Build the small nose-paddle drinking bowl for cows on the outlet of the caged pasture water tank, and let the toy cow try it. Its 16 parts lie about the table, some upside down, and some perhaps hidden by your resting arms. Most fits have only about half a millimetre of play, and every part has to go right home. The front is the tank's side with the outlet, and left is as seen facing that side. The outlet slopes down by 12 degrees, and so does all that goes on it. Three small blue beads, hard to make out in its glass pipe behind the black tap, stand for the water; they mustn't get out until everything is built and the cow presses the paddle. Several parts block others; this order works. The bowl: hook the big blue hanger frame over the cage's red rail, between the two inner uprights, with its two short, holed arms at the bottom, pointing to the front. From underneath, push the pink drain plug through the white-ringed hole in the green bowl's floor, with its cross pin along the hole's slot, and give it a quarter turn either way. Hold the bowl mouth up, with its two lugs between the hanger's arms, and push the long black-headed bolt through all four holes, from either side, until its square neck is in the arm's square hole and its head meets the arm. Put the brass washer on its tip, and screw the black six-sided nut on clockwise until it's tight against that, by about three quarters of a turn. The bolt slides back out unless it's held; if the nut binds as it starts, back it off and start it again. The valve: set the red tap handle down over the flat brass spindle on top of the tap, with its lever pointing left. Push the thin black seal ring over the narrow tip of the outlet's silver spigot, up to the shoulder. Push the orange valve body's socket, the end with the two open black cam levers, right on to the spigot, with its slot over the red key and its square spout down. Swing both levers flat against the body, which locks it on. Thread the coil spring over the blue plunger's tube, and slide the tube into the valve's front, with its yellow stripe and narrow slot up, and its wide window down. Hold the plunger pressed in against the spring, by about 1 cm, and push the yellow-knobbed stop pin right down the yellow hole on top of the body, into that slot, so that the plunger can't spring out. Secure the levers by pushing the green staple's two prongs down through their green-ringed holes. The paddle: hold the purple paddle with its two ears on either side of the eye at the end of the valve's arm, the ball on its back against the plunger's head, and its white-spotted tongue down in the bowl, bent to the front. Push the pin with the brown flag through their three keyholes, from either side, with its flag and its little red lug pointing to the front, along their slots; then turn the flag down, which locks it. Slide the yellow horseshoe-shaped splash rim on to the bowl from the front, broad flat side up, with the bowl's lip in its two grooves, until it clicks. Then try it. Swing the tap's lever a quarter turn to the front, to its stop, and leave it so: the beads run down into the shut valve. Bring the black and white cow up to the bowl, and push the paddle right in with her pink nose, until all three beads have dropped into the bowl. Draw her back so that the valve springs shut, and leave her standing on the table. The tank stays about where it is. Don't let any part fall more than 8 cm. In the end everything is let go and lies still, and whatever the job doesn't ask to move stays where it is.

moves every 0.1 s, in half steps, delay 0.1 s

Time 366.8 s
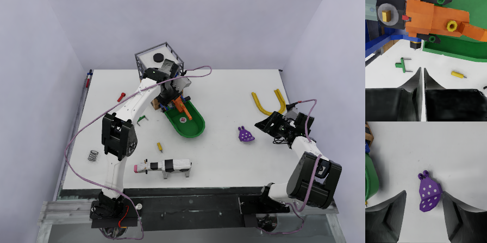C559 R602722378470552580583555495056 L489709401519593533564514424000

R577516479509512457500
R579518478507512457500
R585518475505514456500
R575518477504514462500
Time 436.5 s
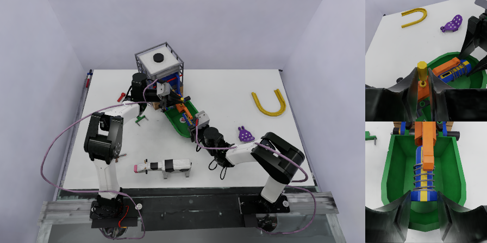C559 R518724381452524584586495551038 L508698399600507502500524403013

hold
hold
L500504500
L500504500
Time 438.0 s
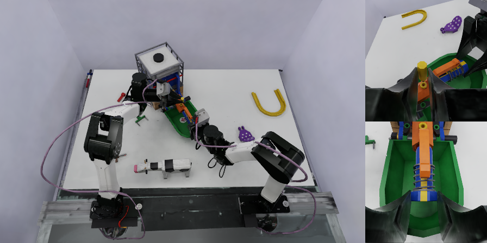C559 R518723384453524585587495549038 L508697399600507502500524403013

R492506502494496499490
R492506500494496499490
R494506499496496501490
R492506500
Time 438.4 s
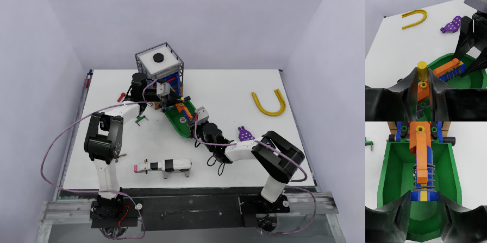C559 R518723385454525585587494549038 L508697399600507502500524403013

R492504500
R491500498
R491498496
R491498496
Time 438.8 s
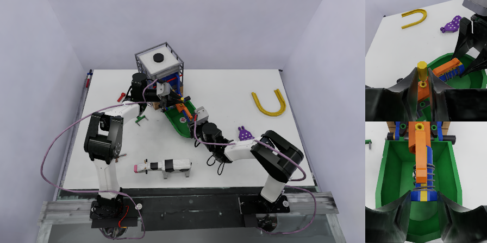C559 R518723385454526585587494549038 L508698399600507502500523403013

R491498496
R493498497
R493498497
R496498499
hold
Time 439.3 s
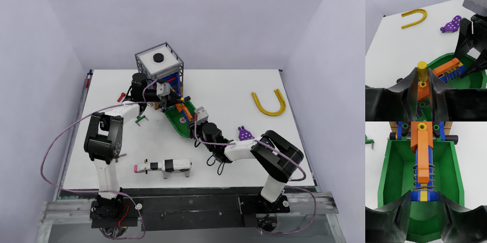C559 R517724385453526584587496550038 L508698399600507502500523403013

hold
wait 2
R501498496500498500490
R502500491498496502490
R502500491
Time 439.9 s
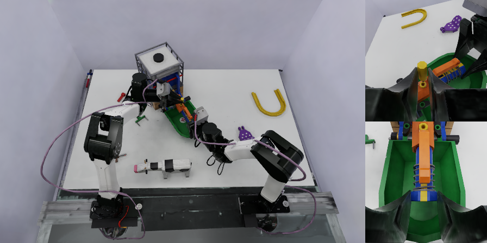C559 R517724385452526584586496551038 L508698399600507502500523403013

R505498493498496502490
R505498495
R505498497
R505498497
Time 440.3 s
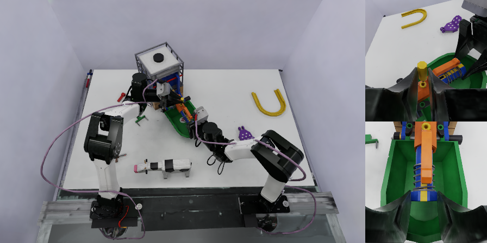C559 R516724385450526582585497553038 L508698399600507502500523403013

R504496499
R504496501
R502496502
R502496502
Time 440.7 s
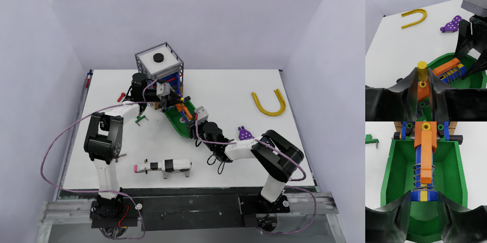C559 R516724385450526582585498553038 L508698399600507502500523403013

R502496500
R502496500
R502496500
hold
R502496500
R502496500
R502496500
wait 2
R500496500
R500496500
R500496500
R503496495502502500490
R504496489
R506498489502504500490
R506502489
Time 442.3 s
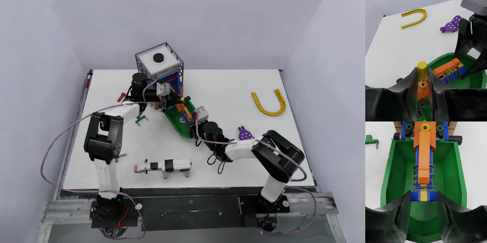C559 R517723385450526582585498553038 L508698399600507502500523403013

R507504492502506498490
R507506496
R505506497
R504504499
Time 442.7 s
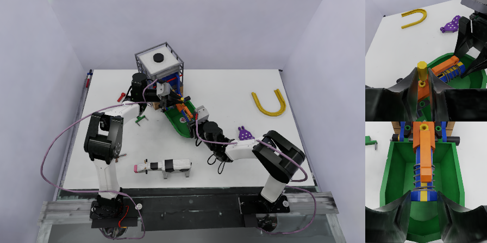C559 R517723385451526583586497552038 L508698399600507502500523403013

R502502500
R500502502
hold
hold
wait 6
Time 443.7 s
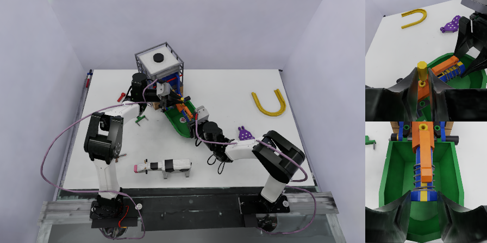C559 R517723385452526584586497550038 L508698399600507502500523403013

hold
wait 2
R494502501
R490502502
R489500507
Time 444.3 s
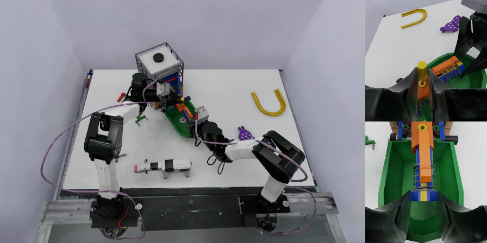C559 R517723385453526584587496550038 L508698399600507502500523403013

R489496513
R487492517
R489496517
R489496517
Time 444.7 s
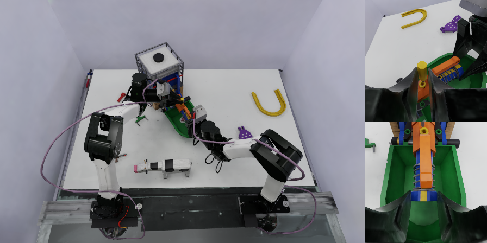C559 R515722387453526584587496550038 L508698399600507502500523403013

R488496519
R488494521
R490492521
R490492521
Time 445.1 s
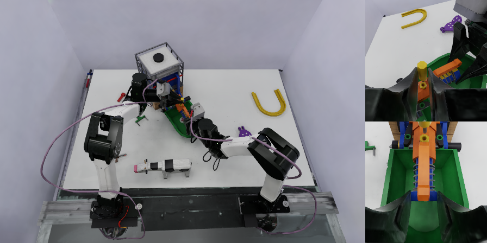C559 R513722389453526584587496549038 L508698399600507502500523403013

R490492521
R491494516
R493492516
R493490516
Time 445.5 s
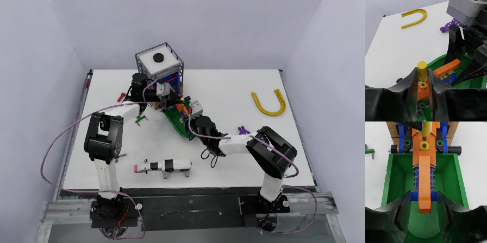C559 R512722391454526585587496549038 L508698399600507502500523403013

R493490516
R493484516503496503490
R493480514505496505490
R495480513505496505490
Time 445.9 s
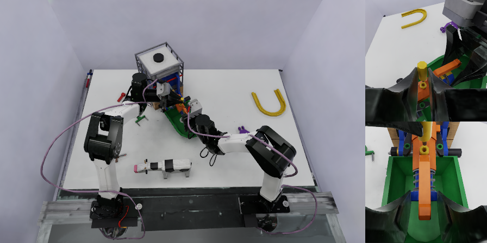C559 R511721393454527585587496549038 L508698399600507502500523403013

R495480513505496505490
R494480511505496505490
R496482511505496505490
R496480511505496505490
R496482511505496505490
R496482509505496505490
R495482507505496505490
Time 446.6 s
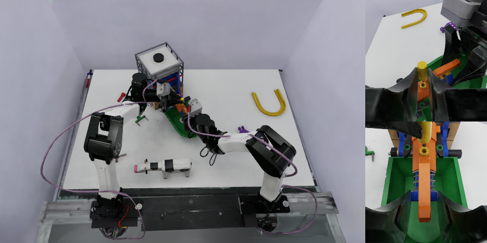C559 R511721393453527584587496550038 L508698399600507502500523403013

R495482507505498505490
R495484505505500505490
R495484505505500505490
R495484503505500505490
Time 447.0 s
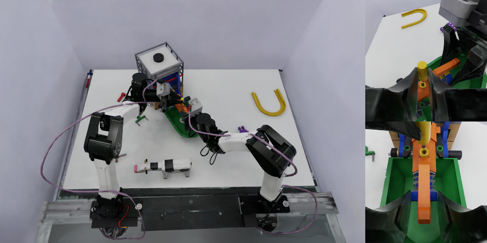C559 R511721394452527584586496551038 L508698399600507502500523403013

R495484503505500505490
R495484503505500505490
R497484503505500505490
R497484503505500503490
R497486503
R497486503
R497486503
R497486503
R497486503
R497488503
R497488503
R497488503
R497488503
R497488503
R497488503
R497488503
R497488503
R497488503
R497488503
R497488503 L500504502
R497490503 L499508506496498501490
R497490503 L498510509496496499490
R498490502 L498514511494496499490
R498490502 L498516511494496499490
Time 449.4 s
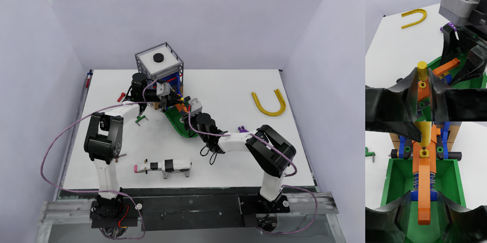C559 R511721394452526584586496551038 L508698399600507502501523403013

R498490502 L498518511494496499490
R498492502 L498516511
R498492500 L498516509
R498492500 L498512509
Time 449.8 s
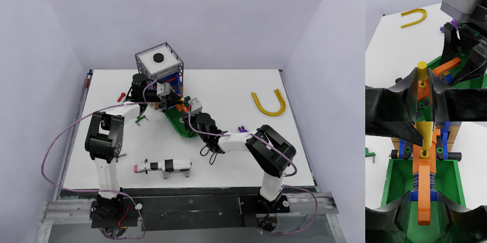C559 R511720394452526584586496551038 L508699400600506502501522402013

R498492500 L497512507
R498492500 L497510507
R498494500 L495510507
R498494500 L497510507
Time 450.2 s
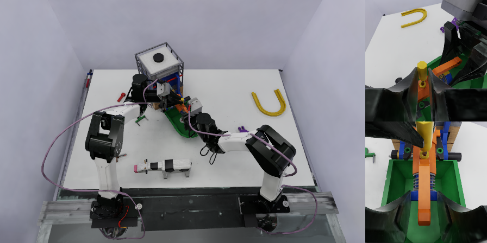C559 R511720394452526584586496551038 L508700400600506503501521402013

R498494500 L497508507
R500494500 L497504505
R500494500
R500494500
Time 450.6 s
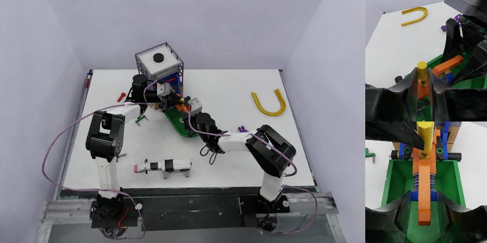C559 R511720394452526584586496551038 L508701401600506504502520402013

R498494500
R500494500
R500494502
R500494502
R498494500
R498494500 L500500500
R500494500 L498504502
R500494502 L498508502
R500494502 L497512505
R498494500 L499512504
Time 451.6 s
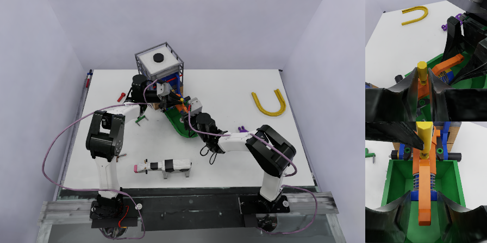C559 R511720394452526584586496551038 L508702401600507504503520402013

R498494500 L499514504
R498494500 L498514502
R500494502 L498512502500500502490
R500494502 L498514500
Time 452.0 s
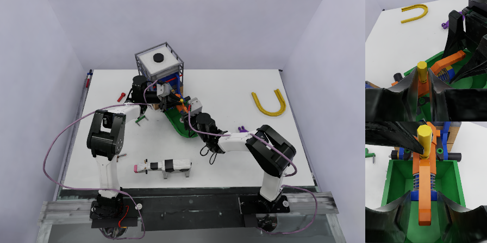C559 R511720394452526584586496551038 L507704402600507504503519402013

R500494500 L498518500498500502490
R498494500 L498516500
R498494500 L498512500
R498494500 L498512500
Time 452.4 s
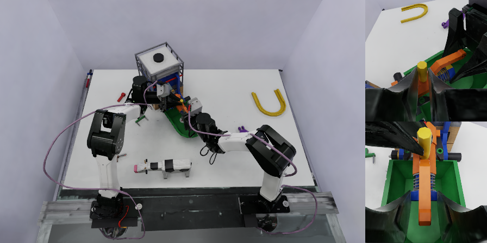C559 R511720394452526584586496551038 L507704402600507504503519402013

R500494502 L498512500
R500494502 L498512500
R500494500 L498512500
R498494500 L498512500
R498494500 L498512500
R498494500 L498512500
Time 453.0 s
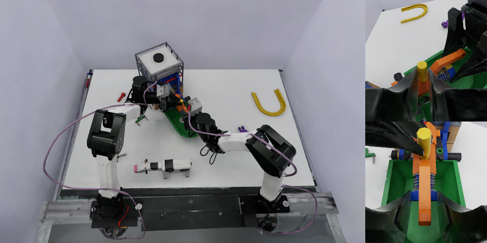C559 R511720394452526584586496551038 L507704401600507503502521402013

R500494502 L498512500494498501490
R500494502 L498510500494498501490
R500494500 L498510500492498502490
R498494500 L498510500494498501490
R498494500 L498510500494498501490
R498494500 L500510500494498501490
R498494500 L500510500494498501490
R498494500 L500508500
R500494502 L498508500
R500496502 L498508500
R500494502 L500506500
R498494500 L500506500
R498494500 L500506500
R498494500 L500506500
R500496502 L500506500
R500494502 L500506500
R498494500 L500506500
R498494500 L500506500
R498496500 L500506500
R498496500 L500502502
R498494500 L500498502
R500496502 L500498502498500500514
R500496502 L500498502498500500509
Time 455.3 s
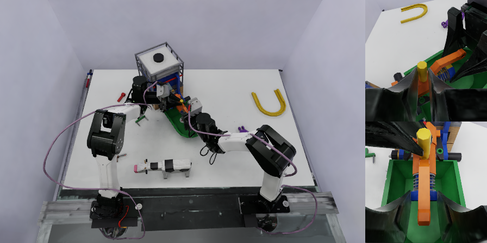C559 R511720394452526584586496551038 L507705401600507503502520402014

R500496502 L500498502500500500508
R498496500 L505486497505504497500
L511466493513508495500
L509466494513506495500
